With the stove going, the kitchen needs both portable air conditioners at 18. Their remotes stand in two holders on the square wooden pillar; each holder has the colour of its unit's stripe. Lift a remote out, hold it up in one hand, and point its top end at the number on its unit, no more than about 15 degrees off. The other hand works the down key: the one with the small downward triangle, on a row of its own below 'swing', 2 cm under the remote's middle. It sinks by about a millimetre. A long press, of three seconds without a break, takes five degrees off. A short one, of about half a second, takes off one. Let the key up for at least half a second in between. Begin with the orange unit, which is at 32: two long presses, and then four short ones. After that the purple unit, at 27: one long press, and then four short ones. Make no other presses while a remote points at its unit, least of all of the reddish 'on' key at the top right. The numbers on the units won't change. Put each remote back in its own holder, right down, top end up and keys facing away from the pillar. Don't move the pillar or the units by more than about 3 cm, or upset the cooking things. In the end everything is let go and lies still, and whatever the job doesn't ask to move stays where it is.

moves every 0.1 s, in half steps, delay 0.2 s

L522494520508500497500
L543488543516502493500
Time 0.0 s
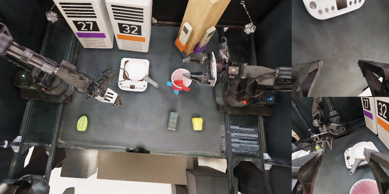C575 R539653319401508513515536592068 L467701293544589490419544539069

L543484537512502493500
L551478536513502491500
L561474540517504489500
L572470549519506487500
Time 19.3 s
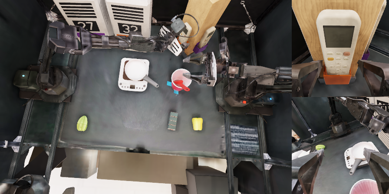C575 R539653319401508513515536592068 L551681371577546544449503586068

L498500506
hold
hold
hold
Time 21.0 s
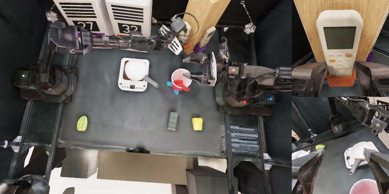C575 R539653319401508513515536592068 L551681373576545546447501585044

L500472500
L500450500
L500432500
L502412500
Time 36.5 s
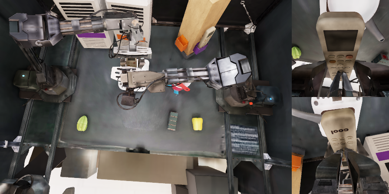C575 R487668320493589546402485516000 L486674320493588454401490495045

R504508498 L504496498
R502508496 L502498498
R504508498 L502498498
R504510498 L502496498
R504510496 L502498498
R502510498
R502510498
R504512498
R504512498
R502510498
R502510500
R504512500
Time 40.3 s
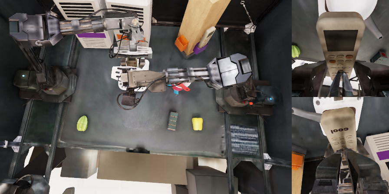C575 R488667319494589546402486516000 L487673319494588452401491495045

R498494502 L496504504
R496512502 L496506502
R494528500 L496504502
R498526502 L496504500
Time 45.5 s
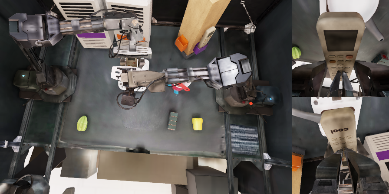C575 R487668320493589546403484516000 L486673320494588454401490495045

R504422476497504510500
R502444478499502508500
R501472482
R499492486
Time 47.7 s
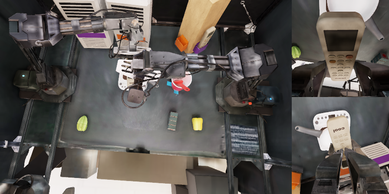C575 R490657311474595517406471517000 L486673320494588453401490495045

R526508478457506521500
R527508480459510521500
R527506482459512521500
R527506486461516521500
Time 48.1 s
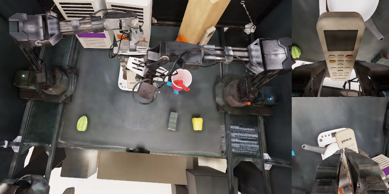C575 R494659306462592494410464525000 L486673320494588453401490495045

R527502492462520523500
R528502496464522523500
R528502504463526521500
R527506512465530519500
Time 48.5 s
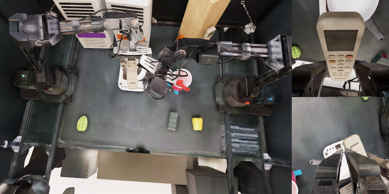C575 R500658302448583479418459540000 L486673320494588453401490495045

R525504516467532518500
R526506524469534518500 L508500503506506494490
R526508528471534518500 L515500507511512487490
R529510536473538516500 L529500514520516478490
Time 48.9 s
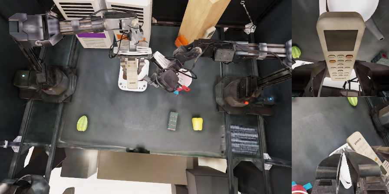C575 R506657303434571473431459560000 L486673320494588453401490495044

R529514542475540514500 L537500517526520474490
R532518548477540514500 L544500523530522472490
R534520554477542512500 L546500527530522472490
R537522559477544512500 L549500532530522474490
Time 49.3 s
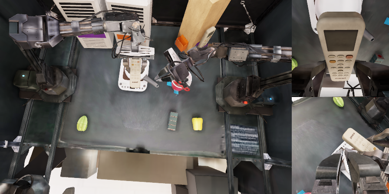C575 R512657308422559479450461577000 L491674322500594465400502505044

R539524559479544510500 L551500534532520474490
R543532563481544507500 L555502538532520474490
R547532565482544507500 L555504542532520476490
R549536569482546505500 L557504544534522475490
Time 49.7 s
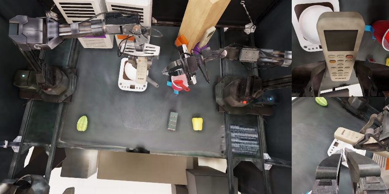C575 R519658316413549493473467590000 L500673327513597481403517519044

R553538568482546505500 L560508548534520477490
R555540568484546503500 L564506547534520477490
R559542566484546501500 L564502547534520477490
R538536547488532499500 L543504535525514486490
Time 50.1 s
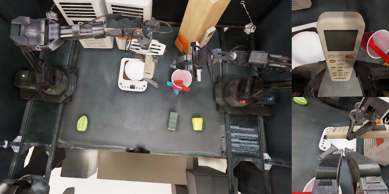C575 R529661326411544511499473596000 L509672334526596498410526535044

R539538545490530499500 L543502535525514486490
R550540550488536499500 L549502542529518486490
R541538545490530497500 L543502533523514488490
R545538545488532497500 L543500537525514488490
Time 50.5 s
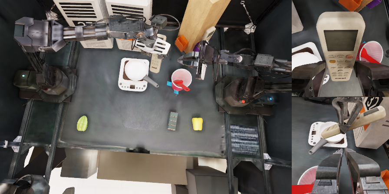C575 R537664333413541527519479596000 L517671341537593510416528547044

R554540548488536497500 L549498544531516486490
R545538541490530497500 L543498537525514486490
R549538540488532495500 L543498541527514486490
R559540544486536495500 L550494548531516486490
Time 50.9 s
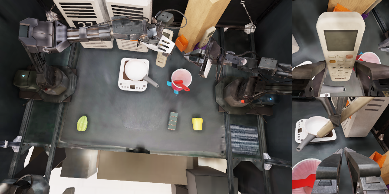C575 R545667340418540540536484592000 L524670346545587519423527557044

R549536536488530495500 L539498541525512490490
R553538536482534497500 L541494545527512488490
R561540538482538499500 L548490555533516486490
R549536532486530497500 L540494547525512490490
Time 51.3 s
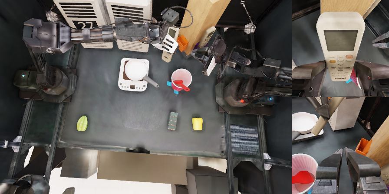C575 R554670346425541552552487585000 L531669351554580527430524567044

R553536532488532497500 L540492555527512488490
R561536534486534499500 L545490563533514487490
R548532526488528499500 L536492551525510490490
R544528527488528499500 L534490550525510490490
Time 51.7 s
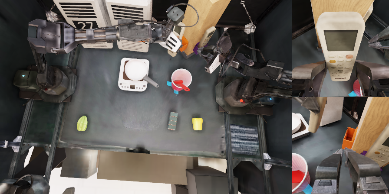C575 R563673350434542562567494574000 L538667357562571534438518576044

R542526523490526499500 L534490548525510490490
R540524523490526499500 L534490548525510490490
R532522520492520499500 L523492540519508493490
R523520518492516497500 L521498537516506493490
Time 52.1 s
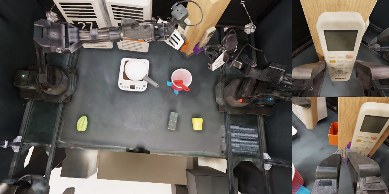C575 R571675354443543570578500563000 L544665363568562538444511582044

R519520517494512496500 L518502533514504495490
R515518515494510496500 L516504531512504495490
R513518513494510496500 L514504529512504495490
R511518513494510496500 L514504529510504497490
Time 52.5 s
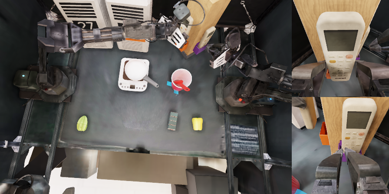C575 R575675357448544574582503557000 L547665367572557540448506585044

R509518513494510496500 L514504529510502497490
R511518513494510496500 L514506527510502497490
R509520511496506494500 L510502525508502497490
R507520510495504492500 L505500520
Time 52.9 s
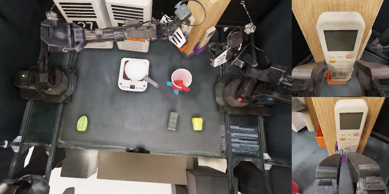C575 R576675358450543576585505553000 L549666369574554541450503586044

R504522506493502492500 L503498518
R502522504493502492500 L501500516
R502520506495502492500 L501500516
R502518506495502492500 L501500516
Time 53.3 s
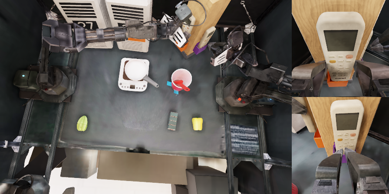C575 R577675359451543576586506551000 L550666370574553541450503587044

R502516504496502494500 L501498512
R500508502 L501498508
L500500504
hold
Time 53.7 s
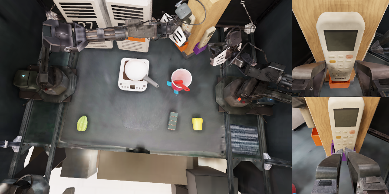C575 R577677359453545576586504551000 L550666372574552542450502587044

hold
hold
R498498500500500500540 L500508500
R498498500500500500540 L500514500
R498496500500500500540 L498514500
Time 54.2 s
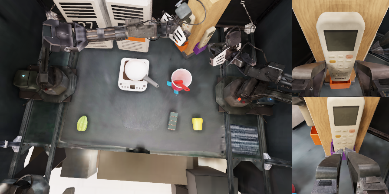C575 R577678360454546576586504550005 L550666372575552542450501587044

R496496500500500502539 L496522498
R498498498500500500526 L496528498
R498498498500498500511 L496528498
L494528498
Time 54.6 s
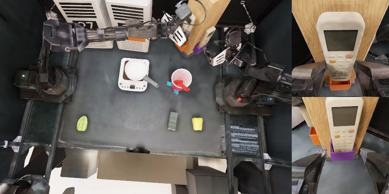C575 R577677360454546576587504550062 L551666372575550542451501587044

L494530498
R502498504 L494530498
R502498504 L494530498
L494530498
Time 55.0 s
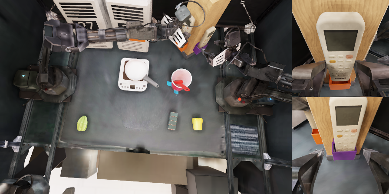C575 R577678359453547575586504551068 L551669372575550542451501587044

L494528498
R498502506 L494528498
R497502510502500500500 L494528498
R495502512 L494530498
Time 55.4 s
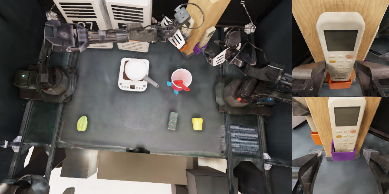C575 R577677360453546575586504551068 L551671372575550542451501587044

R493504513 L494528500
R493506515 L496526500
R493508515500498496500 L494526500
R493508515 L494524500
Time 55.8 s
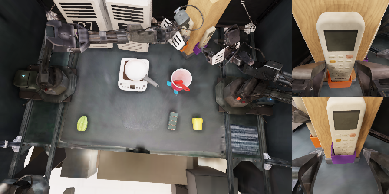C575 R576677362453545576586505551068 L551673372576550542451501587044

R495506510 L494522500
R495506508 L492524501
R495508510 L492524501
R495508514500502498500 L492526501
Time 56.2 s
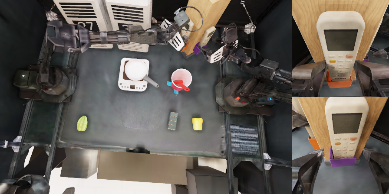C575 R575679364453546575586504551068 L551675372576550542451501587044

R495508514 L494524500
R497504510500502496500 L494520500
R497504510 L494522500
R495506512 L494528500
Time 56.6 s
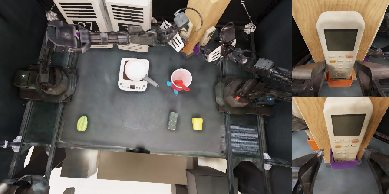C575 R573680365453547575586504551068 L551676372576550542451501587044

R495508512502502500500 L494530500
R499502510 L494528500
R500500504 L492530501
L492528503
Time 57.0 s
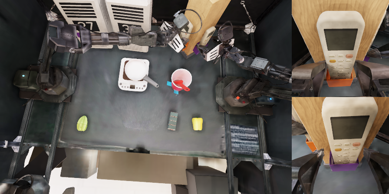C575 R572681367454548575586504550068 L551678372576550542451501587045

L492524503
L492518501
L492516503
L492516501
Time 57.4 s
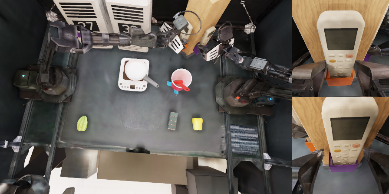C575 R573681367455547575586503550068 L551680372576550542451501587045

L492514501
L492516503496496504490
L494510500
L498506498
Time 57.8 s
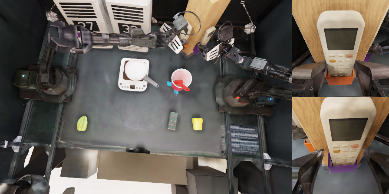C575 R573681368455547576587503550068 L551681372575551542451501587045

hold
hold
hold
hold
R500500500500500500460 L498502500500500502525
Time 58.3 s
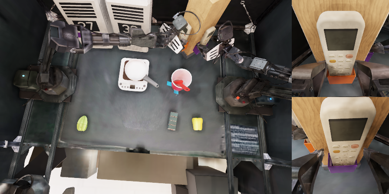C575 R573681368455547576587503550068 L551682373574552542450502586045

R500500500500500500460 L500502498502500500525
R500500500500500500460 L500502498502500500521
R500500500500500500460 L502500498500502500505
R500500500500500500460 L502502496
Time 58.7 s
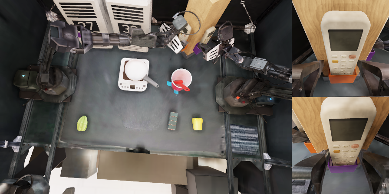C575 R573681368455547576587503550045 L550682373574552543449501586065

R500500500500500500460 L502498496
hold
hold
hold
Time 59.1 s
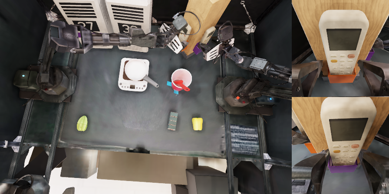C575 R573681368455547576587503550045 L550682373574552542450501586068

L496496496
L490492495
L483484491
L479470488
R500486500 L479456484
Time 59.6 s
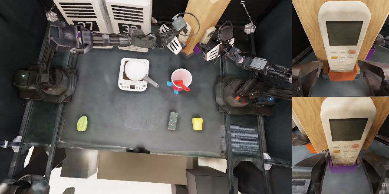C575 R573681368455547576587503550045 L549685372573554542450501586068

R500472500 L480454479
R498454500502502504490 L483458481
R498442502505504510490 L485462483
R498452504503504510490 L489468489
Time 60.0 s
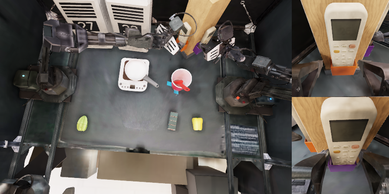C575 R573679367455548576586501551045 L545682371573554542450500586068

R498456502500506506490 L495472490
R496456502500506504490 L499476492
R496456502502506504490 L499478492
R496462502500506504490 L500478494
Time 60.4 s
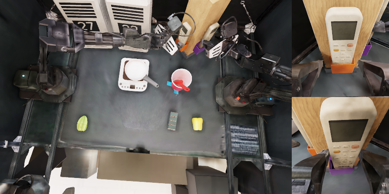C575 R573673367457546577588502548045 L544680370573554542450500586068

R494470502 L500482496
R494472500 L500490498
R494472500 L500494500
R494470500 L500498500
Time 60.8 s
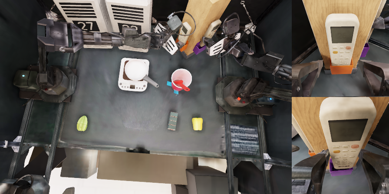C575 R574669367460547579589502545045 L544678369574553542450501587068

R494470500502496502490 L500500498
R494470500 L500500500
R496476502
R498480504
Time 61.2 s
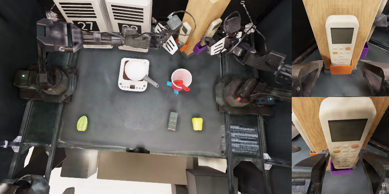C575 R573667367459547578589502546045 L544678369574552542450501586068

R498482506
R498482506
R498484506
R498482506
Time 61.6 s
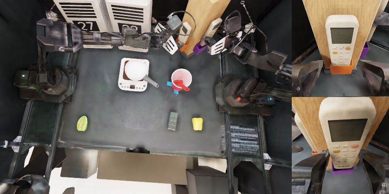C575 R573666366458548577589503546045 L544678369574553542450501587068

R498486504
R500492502
R500496500
R500498500
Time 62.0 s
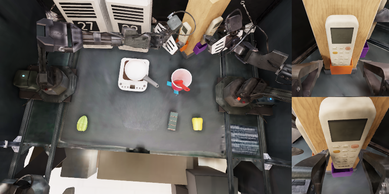C575 R573664367458546578589503546045 L544678369574552542450501587068

hold
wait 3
L498500478507504508460
L495498456511510513460
L497500434518518521460
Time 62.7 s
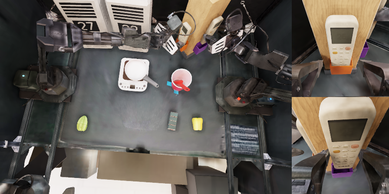C575 R573664367458546578589503546045 L544678369574553542450501587061

L498500424520522527464
L497504428520522531476
L497496436520522531493
L496496442520522529500
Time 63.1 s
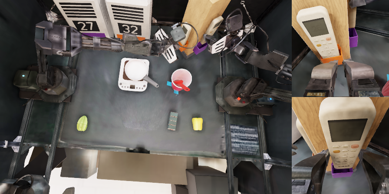C575 R573664367458546578589503546045 L542679358570559541461484591003

L492500444520522531500
L490500447518522531500
L488498447516522531500
L486500447516524533500
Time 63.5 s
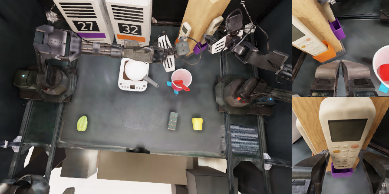C575 R573664367458546578589503546045 L540679348563567539479465592000

L484502449516526533500
L484506449514526533500
L482506447513526533500
L478508451513526533500
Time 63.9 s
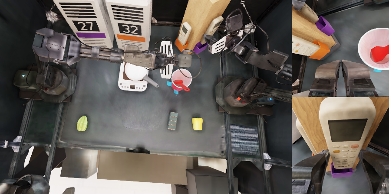C575 R573664367458546578589502546045 L537677339555574538502453588000

L478506449513528533500
R488504477496494504490 L476506452513528535500
R479506455495486508490 L474504450511528533500
R456510443493478515490 L477506456508526531500
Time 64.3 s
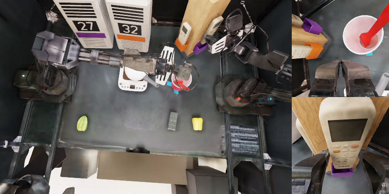C575 R573664367458546578589503546045 L532676331546581536527449581000

R444518442489474517490 L479504457508526527500
R446518450491476515490 L484506467506520524500
R444514454491478513490 L482506469506520522500
R436516453489476513490 L480506467506522524500
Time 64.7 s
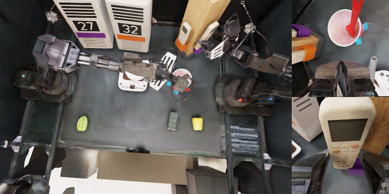C575 R565663359444543571582513556045 L527675324536587534549451572000

R438514454489476511490 L482504469506520522500
R438510454487476511490 L482504467506520522500
R434504453485476511490 L480504467506522524500
R436498455487476511490 L482504469504522522500
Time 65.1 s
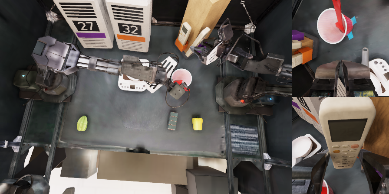C575 R554664351432542560572524565045 L523673319529589534563455563000

R436496455485476511490 L480504469504522524500
R434494453483476509490 L478504468504522524500
R438494454483478509490 L480504469504520522500
R436494451481478507490 L479504465504522524500
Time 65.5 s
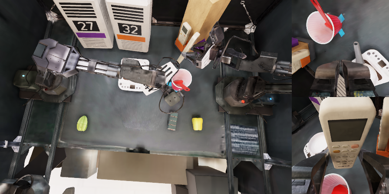C575 R543664344421542546560535572045 L518672315522592533577463552000

R432494449481478509490 L475502466504526526500
R455494463484482503490 L484506475501518518500
R468492472486486501490 L489506481501512514500
R464492469484484501490 L484504477503518518500
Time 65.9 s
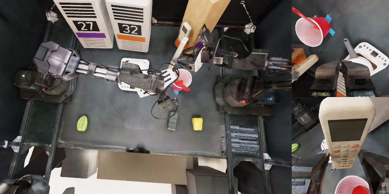C575 R532664336415542531549545574045 L514670310514593533587472540000

R468494472490484497490 L487508481503514516500
R459498465490478495490 L482506473501518518500
R462498471492482495490 L484506475501516516500
R453500463484480495490 L478502470502522522500
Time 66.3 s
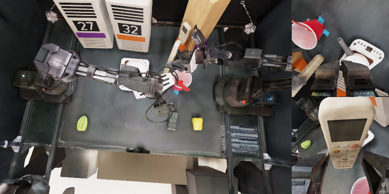C575 R525664330412544519543555572045 L511668307510594533592479532000

R445498456477478494490 L471502464504528526500
R455498463480484496490 L478506470504522522500
R453500461479484492490 L473504466502524524500
R447502456475482488490 L467502464502530528500
